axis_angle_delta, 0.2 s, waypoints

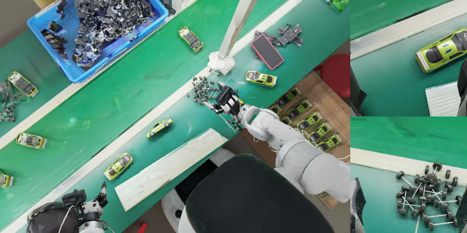R 348 -264 166, 92 20 -34, 21 -98 0, 91. L 356 329 195, 74 -29 -61, -37 -93 0, 92. Camera 244 13 1168, 12 -10 -99, -64 -77 0

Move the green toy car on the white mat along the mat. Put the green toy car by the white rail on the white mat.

right position: -1.2 -4.3 -0.5; rotation: -0.44 0.76 0.48 7.3; gripper: 9.0
left position: 0.2 -1.3 -1.0; rotation: 0.30 0.18 -0.94 10.0; gripper: 9.0
